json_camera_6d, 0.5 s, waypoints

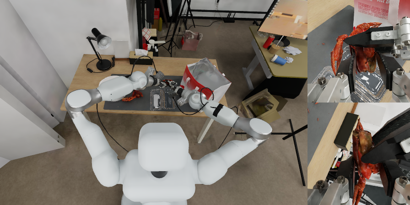R 98 -153 1197, -55 -53 65, -32 -58 -75, 31. L 87 -135 1179, 58 2 81, 66 57 -49, 27. Camera 1151, 2 -56 -83
{"right": {"position": [0.098, -0.153, 1.197], "rotation": [-0.769, 0.622, -0.148, -0.325, -0.578, -0.749], "gripper": 0.031}, "left": {"position": [0.087, -0.135, 1.179], "rotation": [0.466, -0.825, -0.320, 0.665, 0.565, -0.489], "gripper": 0.027}}

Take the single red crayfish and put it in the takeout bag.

{"right": {"position": [0.099, -0.154, 1.196], "rotation": [-0.771, 0.621, -0.141, -0.328, -0.577, -0.748], "gripper": 0.000}, "left": {"position": [0.079, -0.136, 1.166], "rotation": [0.466, -0.823, -0.324, 0.661, 0.567, -0.490], "gripper": 0.044}}
